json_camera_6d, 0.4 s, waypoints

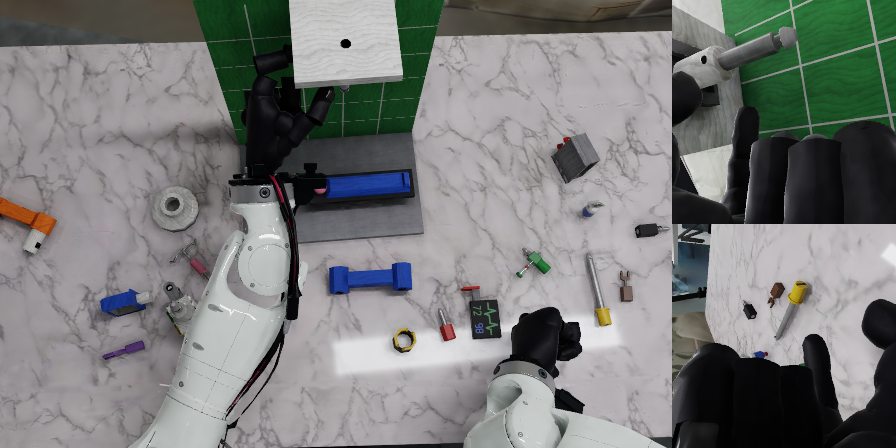R 322 186 1034, 50 38 78, -26 92 -29, 36, tips -21 -133 199, -8 -174 194, -30 -137 94, -13 -136 82, 2 -128 80. L -19 -177 849, 81 -45 -38, -36 -89 29, 33, tips -36 145 187, -25 178 183, -29 139 85, -18 136 76, 1 130 70. Camera 1124, 0 -29 -96
{"right": {"position": [0.322, 0.186, 1.034], "rotation": [0.829, 0.057, -0.557, -0.257, 0.922, -0.289], "gripper": 0.036, "thumb": [-0.021, -0.133, 0.199], "index": [-0.008, -0.174, 0.194], "middle": [-0.030, -0.137, 0.094], "ring": [-0.013, -0.136, 0.082], "little": [0.002, -0.128, 0.080]}, "left": {"position": [-0.019, -0.177, 0.849], "rotation": [0.463, 0.094, 0.881, -0.362, -0.888, 0.285], "gripper": 0.033, "thumb": [-0.036, 0.145, 0.187], "index": [-0.025, 0.178, 0.183], "middle": [-0.029, 0.139, 0.085], "ring": [-0.018, 0.136, 0.076], "little": [0.001, 0.130, 0.070]}}

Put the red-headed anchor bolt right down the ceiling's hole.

{"right": {"position": [0.322, 0.186, 1.033], "rotation": [0.830, 0.055, -0.556, -0.255, 0.923, -0.289], "gripper": 0.039, "thumb": [-0.019, -0.135, 0.199], "index": [-0.008, -0.173, 0.194], "middle": [-0.030, -0.137, 0.094], "ring": [-0.013, -0.136, 0.082], "little": [0.002, -0.128, 0.080]}, "left": {"position": [-0.029, -0.172, 0.853], "rotation": [0.464, 0.096, 0.881, -0.362, -0.887, 0.287], "gripper": 0.038, "thumb": [-0.035, 0.146, 0.187], "index": [-0.024, 0.177, 0.183], "middle": [-0.029, 0.139, 0.085], "ring": [-0.018, 0.136, 0.076], "little": [0.001, 0.130, 0.070]}}
